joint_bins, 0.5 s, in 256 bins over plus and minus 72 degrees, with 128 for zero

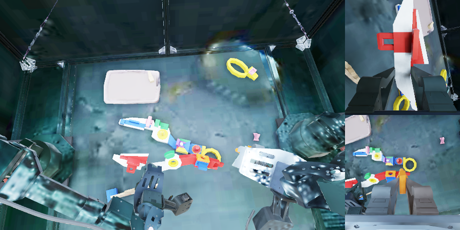R joints 30 -3 -10 -25 106 -46, -88 -148 324, 39 15 -91, -27 -92 -27, 10. L joints -30 21 3 40 94 -18, -68 93 148, 75 -2 -66, 61 -35 71, 24. Camera -168 27 795, 37 -3 -93, -9 -100 -1

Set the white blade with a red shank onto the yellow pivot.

83 130 128 180 124 44 0 128 128 128 128 128 128 51
